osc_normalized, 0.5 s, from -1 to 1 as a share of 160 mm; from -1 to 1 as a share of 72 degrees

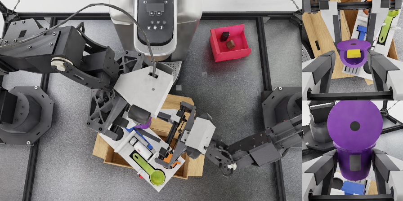R -60 32 271, 42 90 -10, 91 -42 0, 41. L -58 29 358, -18 -41 -90, -91 42 0, 39. Camera -165 1 815, 27 2 -96, 1 -100 -2

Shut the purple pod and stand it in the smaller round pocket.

[0.000, 0.000, 0.000, 0.000, 0.002, 0.001, 0.16, 0.004, 0.010, -0.003, -0.008, 0.006, 0.001, 0.87]
